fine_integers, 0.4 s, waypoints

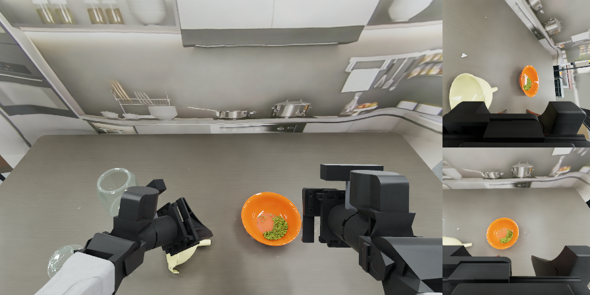R 338 -230 222, 73 -2 -68, -3 -100 0, 74. L 354 29 141, 54 -56 -62, 6 -71 70, 44. Camera 94 -16 694, 72 0 -69, -1 -100 0
33836,-23046,22226,28681,-417,12446,7400,35443,2938,14121,23003,3482,6508,4412

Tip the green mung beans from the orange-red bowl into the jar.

33834,-23046,22203,28689,-412,12419,7400,41784,-4771,9482,23963,2959,5712,4348
